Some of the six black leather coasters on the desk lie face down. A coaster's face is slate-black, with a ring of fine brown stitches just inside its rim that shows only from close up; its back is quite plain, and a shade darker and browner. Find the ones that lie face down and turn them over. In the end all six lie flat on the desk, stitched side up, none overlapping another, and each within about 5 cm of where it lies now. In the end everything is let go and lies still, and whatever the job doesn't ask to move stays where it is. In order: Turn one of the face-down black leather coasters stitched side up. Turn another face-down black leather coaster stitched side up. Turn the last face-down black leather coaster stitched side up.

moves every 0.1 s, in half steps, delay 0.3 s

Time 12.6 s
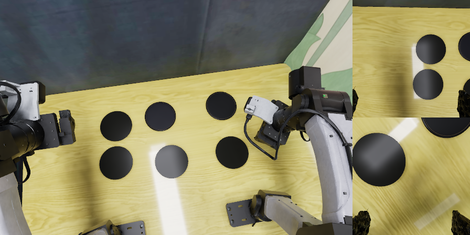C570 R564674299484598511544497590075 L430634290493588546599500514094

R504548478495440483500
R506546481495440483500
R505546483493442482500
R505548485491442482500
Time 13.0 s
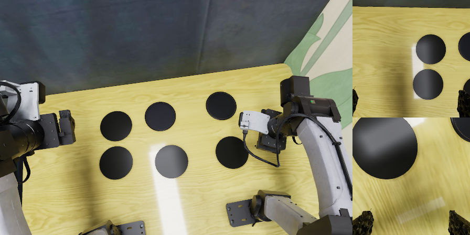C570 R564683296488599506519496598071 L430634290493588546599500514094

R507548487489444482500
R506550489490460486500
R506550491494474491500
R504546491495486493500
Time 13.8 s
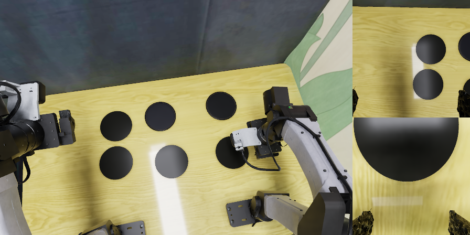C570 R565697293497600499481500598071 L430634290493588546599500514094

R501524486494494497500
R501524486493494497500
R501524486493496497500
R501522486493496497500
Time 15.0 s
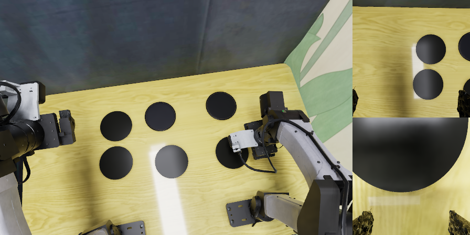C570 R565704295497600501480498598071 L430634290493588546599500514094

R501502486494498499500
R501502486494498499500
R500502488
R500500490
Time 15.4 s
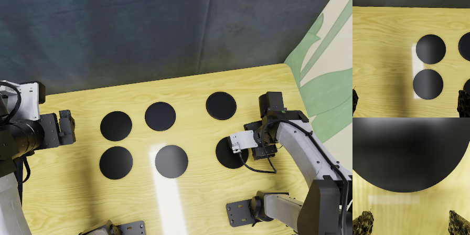C570 R565704294498600501479499598071 L430634290493588546599500514094

R500500492
R499500496
hold
hold
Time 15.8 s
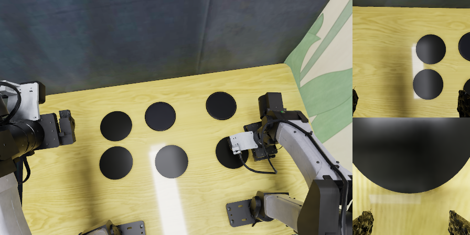C570 R565704293499600499478501598071 L430634290493588546599500514094

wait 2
R503516515506502501500
R507530528510502500500
R505538525510502500500
R505534527512502500500
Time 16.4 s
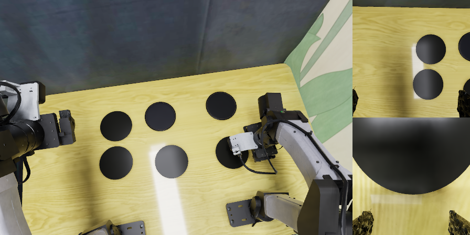C570 R565705292499600498478502597071 L430634290493588546599500514094

R505524527514500501500
R505518527512502500500
R503514519510502502500
R498514510506502501500
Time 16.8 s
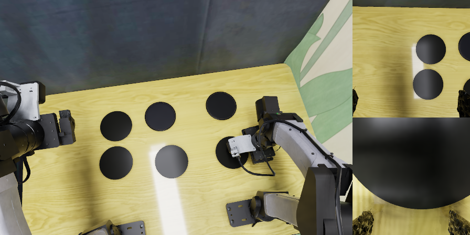C570 R565710291499600495478504597071 L430634290493588546599500514094

R490510508
R482506507
R471506503506502501500
R460506497506504503500
R451506491505504507500
R446506484504506509500
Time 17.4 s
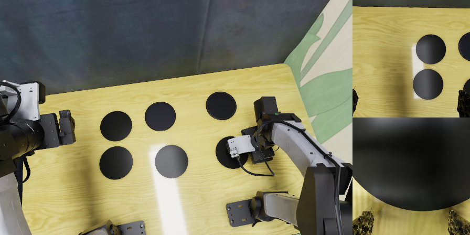C570 R565710291500600495477505597071 L430634290493588546599500514094

R444506481502506511500
R443506479502508511500
R443506477500508512500
R442506475500510512500
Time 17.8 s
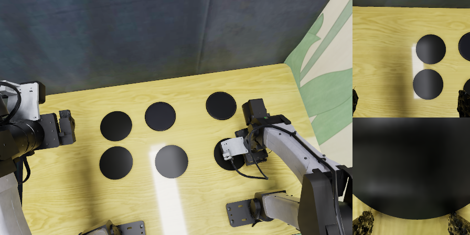C570 R560710290504600498475503597071 L430634290493588546599500514094

R438506474499510516500
R438506472499510516500
R451506479497510516500
R463506483497510516500
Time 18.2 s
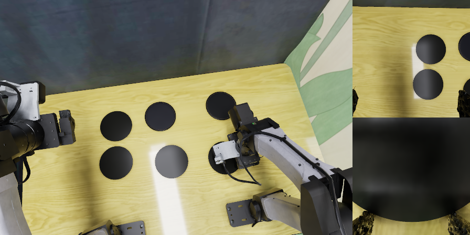C570 R554710288506600499474502597071 L430634290493588546599500514094

R481492490497510516500
R491480494497506516500
R499448496497506516500
R506416501497504514500
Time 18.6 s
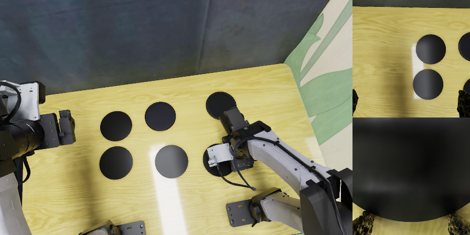C570 R550710286506600500475502597071 L430634290493588546599500514094

R502424509502502513500
R494448509502500511500
R492478499499500508500
R492486500499502508500
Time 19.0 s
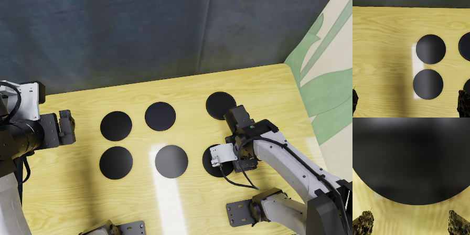C570 R551706284504600497477504597071 L430634290493588546599500514094

R488486508502502509500
R488486512504502511500
R489486514504502509500
R492488513505502507500
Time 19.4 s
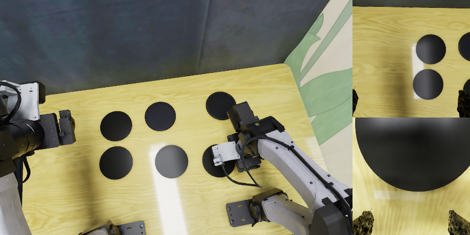C570 R552702284504600496477505597071 L430634290493588546599500514094

R494490509505502505500
R497496504
hold
hold
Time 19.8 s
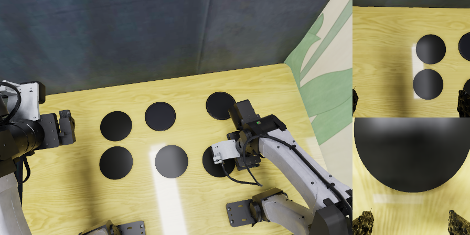C570 R551700285500600497477503597071 L430634290493588546599500514094

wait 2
R507484507507514505500
R510468512514526513500
R513448517521536520500
R511436516522540522500
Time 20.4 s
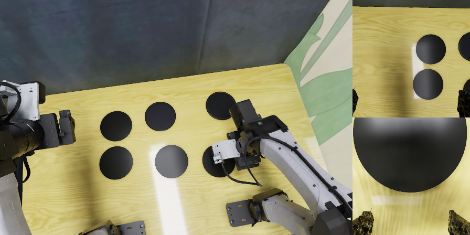C570 R550700286499600498478501598071 L430634290493588546599500514094

R511426518520540524500
R509420518518542524500
R509416518516540525500
R509414516516540525500
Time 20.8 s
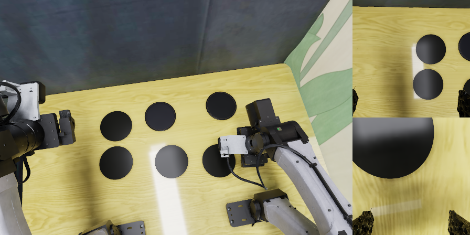C570 R553693288492599510492490599071 L430634290493588546599500514094

R504436509510530520500
R502436511511528518500
R504430511512528521500
R505430515513528519500
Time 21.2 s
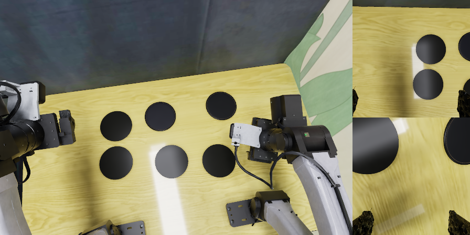C570 R556679292484596524515478596071 L430634290493588546599500514094

R507424520517530519508 L504522509494506501500
R505422519514530521508 L508544520487514502500
R507426518514528521505 L510554524486516501500
R506420521517530519500 L509568536483522503500
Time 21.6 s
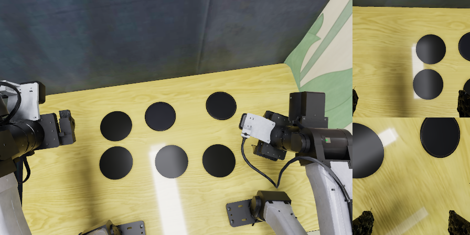C570 R558667294481592535532473591072 L430634290493588546599500514094

R507420520516530521500 L508572544485524505500
R506422521514528521500 L510570547486524508500
R510420524516530521508 L509572550486524508500
R507422526516530521508 L510574553488524508500
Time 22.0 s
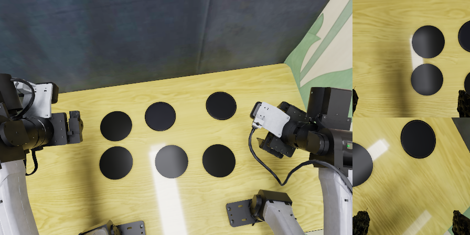C570 R560655296479587544547469583078 L432643292498592538600499507094

R507426526514528521500 L509572550488524508500
R511424528516530521500 L511576549487524506500
R513424531516530521500 L511576551487524506500
R513430531514530521500 L511574549487524506500
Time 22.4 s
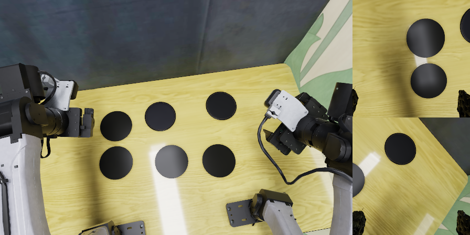C570 R562642298480581555561466572085 L435654298501596530600500495094

R512428533516530521508 L512580547484526507500
R514428533518532522508 L512582545482526507500
R516430534518530522500 L511580541483526505500
R518428534520532522500 L511582539483528505500
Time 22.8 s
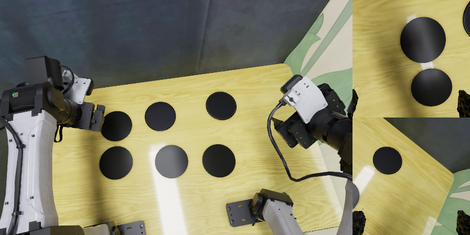C570 R564631300482575564573466560087 L437665305503598521599501484094

R521426539520534522500 L511578539482530507500
R518434536519530520500 L509564536485528505500
R523430541523536521500 L506566534485530505500
R529432542525540521500 L503562527485528505500
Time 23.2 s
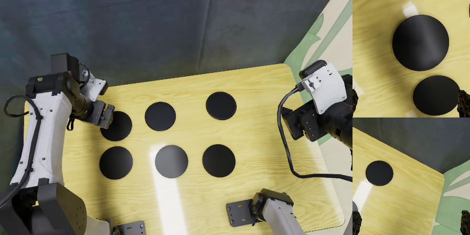C570 R566621302486568572583469546093 L440679310504599510596499472094

R529440540524534515500 L501548518489524506500
R530440544526534513500 L502546513493516505500
R530442546527532509500 L499540508497510504500
R530442546527532509500 L499544506498508502500
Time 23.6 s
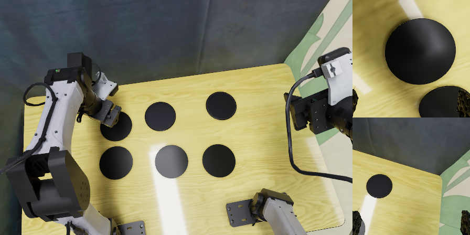C570 R567613303489563577592478532093 L441690314504600501592497461094

R528444546528528505500 L498552498496506501500
R525448541526522503500 L500546492494504501500
R523452541526520503500 L500540492494504501500
R523452543526520501500 L499534494494504501500
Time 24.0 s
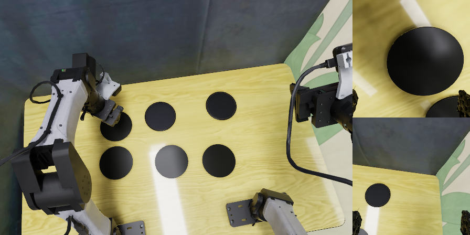C570 R570610305495560580597483519093 L441694317502600502590498457094

R524454543526520501500 L500536492494504501500
R524458545524520502500 L500540490491504502500
R526460544524520502500 L500540488491502502500
R524464543522520502500 L500538490492502500500
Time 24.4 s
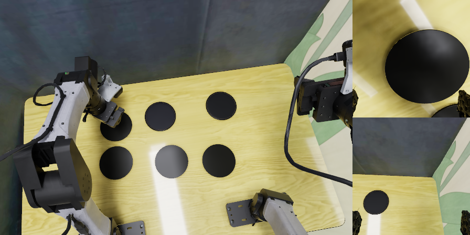C570 R571608307499557582598486511093 L441698317502600502590499456094

R521466541520516500500 L500532488492502500500
R517472540518512499500 L500526488492504500500
R517474538517510497500 L501522486492504500500
R516476535517508497500 L501522486492502500500
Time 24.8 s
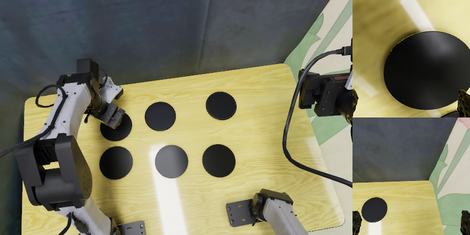C570 R573606308503553584599488504093 L441701317502600502590499456094

R514478535515508497500 L501522486492502500500
R514478535515508497500 L501522486492502500500
R511476530515506497500 L500518488492502500500
R510476524515504497500 L501512492494502501500
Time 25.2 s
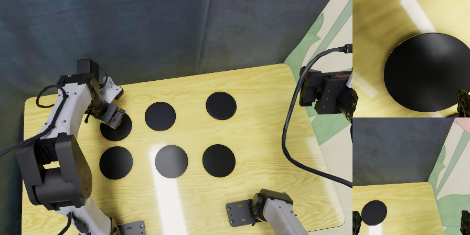C570 R573605309504552585599489502093 L441701318502600502590499456094

R507478518513502496500 L501504494
R504482513509500498500
R502488509 L503498496
R500492502 L503498496
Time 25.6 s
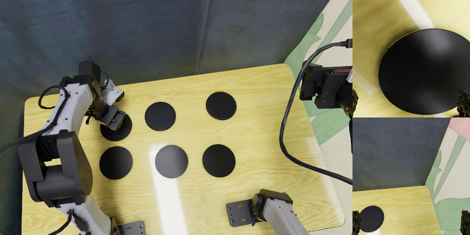C570 R574604311507549587599488499093 L441704316502600499590498456094

R498494498 L503498496
R499496496
R499496496
R499496496
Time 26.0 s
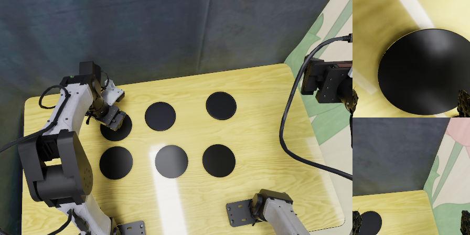C570 R575603313507547588599487498093 L441704316502600499589498455094

R499498496
R497496495
R497498495
R499498496
R499498496
R499498496
R496498497
R499498496
R498498498
hold
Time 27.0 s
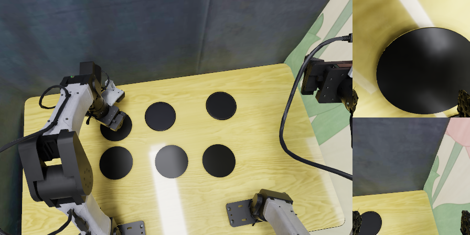C570 R575603313507547588599487498093 L441704316502600498589498455094

hold
hold
hold
L500514500
L502528498
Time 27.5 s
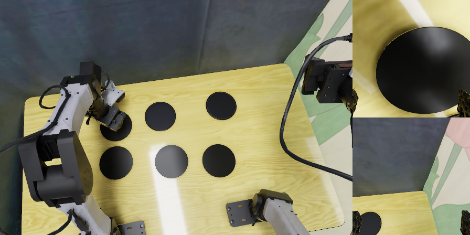C570 R575602313507547588599487499093 L441704316502600498589497455094

L502538498
L500542508
L498542520508500501500
L496544522508500501500
L498536520508500501500
L498526520508500500500
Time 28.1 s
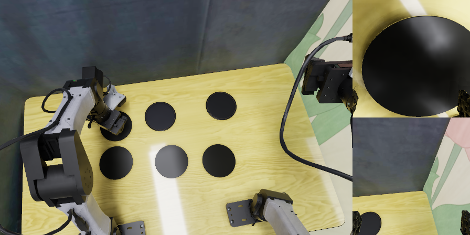C570 R575602313507547588599487499093 L442708313502600495589496455094

L501522516506500499488
L504520513506500501488
L508520512506500501487
L513522508506500501491
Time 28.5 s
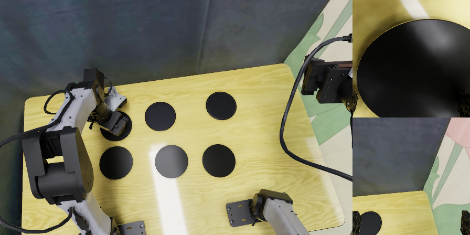C570 R575603313507547588599487499093 L442710313502600495589496455094

L511520506507500503491
L511518506507500507494
L509516506508500512493
L509514508509498516495
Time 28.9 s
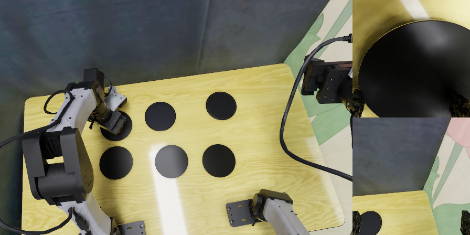C570 R575603313507547588599487499093 L442710313502600497589497455079

L509508508512498523495
L510504512517498528500
L510496510522496537495
L511492508524496543500
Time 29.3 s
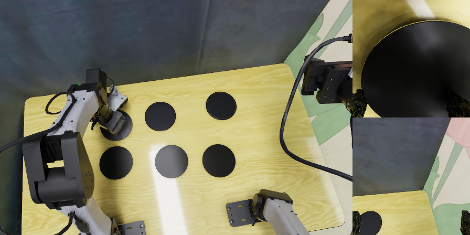C570 R575603313507547588599487499093 L442708314496600501589504454075

L511490506526494546505
L511490504528494546500
L512490500530492546500
L511490498530492546500
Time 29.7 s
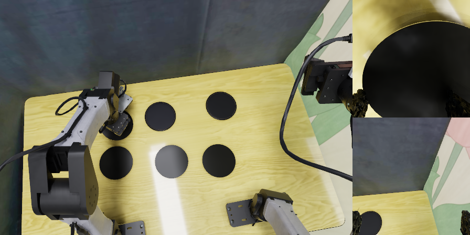C570 R575603313507547588599487499093 L443704314476597510584526453073

L511492494530492546505
L510492492532490547500
L510494488532490547500
L509494483532490545500
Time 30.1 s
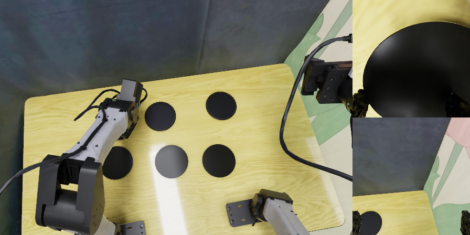C570 R575603313507547588599487499093 L445700313455587521575549456072

L508496481532490545505
L508498479532490545500
L512500480532492547500
L512500480532490547500
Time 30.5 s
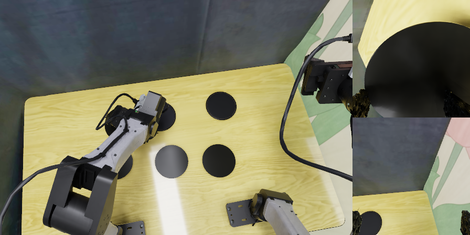C570 R575603313507547588599487499093 L449695312434566535556575465069

L518498471525490531490
L523494466515490515490
L532496459505490497487
L545504457498492487493
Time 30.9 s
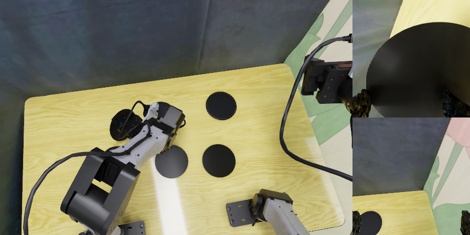C570 R575603313507547588599487499093 L454692309420541544534591477066

L537510466496492487500
L532512469494490487494
L528512473494488489494
L527512477494490489500
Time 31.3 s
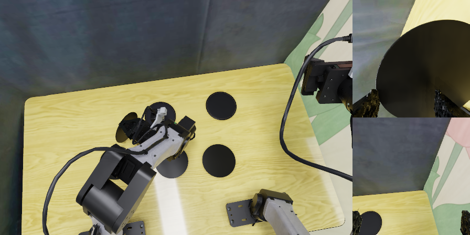C570 R575603313507547588599487499093 L460688305418535546530594482052

L528500483494490489500
L524486490494490489500
L519482497494490489500
L514480501495494493500
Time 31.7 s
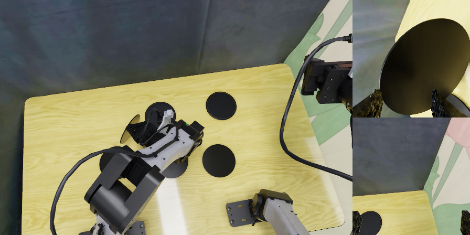C570 R575603313507547588599487499093 L464688302419538545533592481047

L506488499496496497500
L504490499
L504492501
L504492503
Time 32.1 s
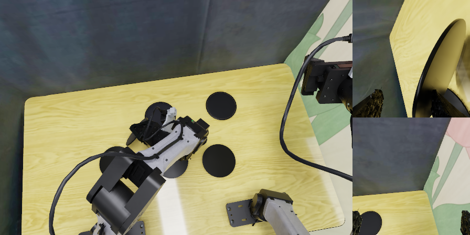C570 R575603313507547588599487499093 L467686302420544541538590479047

L503492505
L501492504
L501494504
hold
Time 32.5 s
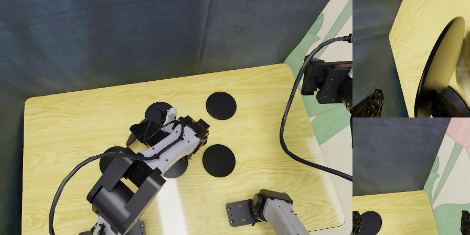C570 R575603313507547588599487499093 L468686301420544540538590478047

hold
hold
hold
hold
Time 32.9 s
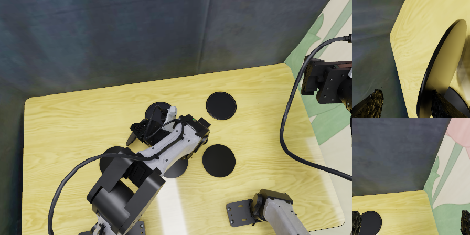C570 R575603313507547588599487499093 L468685302420544540539590479047

L491528504497500493500
L484550507494500489500
L493558503493500484500
L504554499492500480500
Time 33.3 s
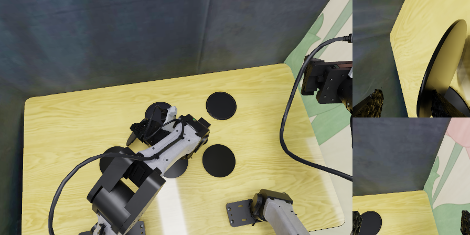C570 R575603313507547588599487499093 L468685302420544540539590479047

L514538501495502481500
L512528500495502485500
L511526498496502489481
L513526496500502492481
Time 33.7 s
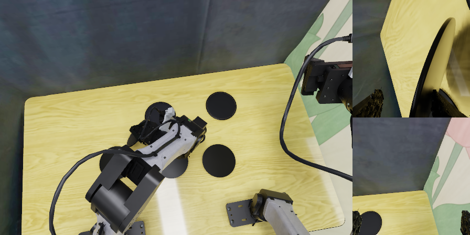C570 R575603313507547588599487499093 L467691302422550537544587476047

L515534495500504492462
L518540493500502492471
L516534493498502491489
L513524494498502491500
